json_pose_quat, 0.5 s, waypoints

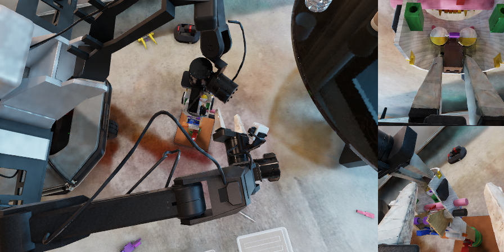R 412 -23 276, -11 99 -9, 79 3 -61, 69. L 333 77 254, 6 22 -97, -97 23 -1, 26. Camera 298 -308 987, 0 33 -94, 100 0 0
{"right": {"position": [0.412, -0.023, 0.276], "rotation": [0.620, -0.645, -0.363, -0.261], "gripper": 0.069}, "left": {"position": [0.333, 0.077, 0.254], "rotation": [0.092, -0.618, 0.778, 0.066], "gripper": 0.026}}

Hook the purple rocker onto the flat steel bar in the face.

{"right": {"rotation": [0.620, -0.644, -0.363, -0.262], "gripper": 0.070}, "left": {"position": [0.331, 0.073, 0.278], "rotation": [0.098, -0.621, 0.775, 0.068], "gripper": 0.025}}
